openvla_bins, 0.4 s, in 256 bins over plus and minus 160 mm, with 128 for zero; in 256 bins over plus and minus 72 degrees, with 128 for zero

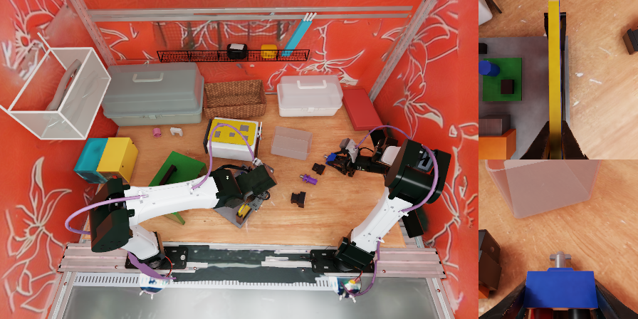R 373 -1 950, -71 -14 69, 55 -71 43, 44. L 51 104 779, 30 9 95, 81 50 -30, 7. Camera 845, -2 -51 -86

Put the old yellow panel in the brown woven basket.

128 128 128 128 128 128 0 126 113 105 128 128 128 0
